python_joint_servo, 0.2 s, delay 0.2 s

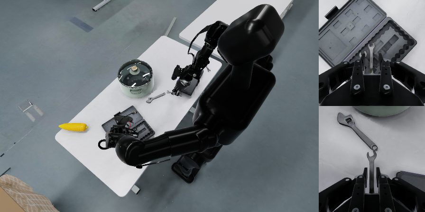R joints 96 -9 -44 98 -32 -7 -26, 360 -91 64, 37 16 -92, 41 -91 0, 20. L joints -78 53 32 -78 110 -7 -30, 361 319 87, 23 -34 -91, -84 -54 -1, 32. Camera -53 507 1113, 34 -37 -86, -75 -66 -1
right.servo_j([1.676, -0.160, -0.765, 1.704, -0.554, -0.129, -0.447])
right.gripper.move(0.020)
left.servo_j([-1.363, 0.933, 0.553, -1.357, 1.915, -0.128, -0.523])
left.gripper.move(0.032)

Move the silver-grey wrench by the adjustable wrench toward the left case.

right.servo_j([1.703, -0.110, -0.769, 1.724, -0.653, -0.097, -0.401])
right.gripper.move(0.000)
left.gripper.move(0.034)
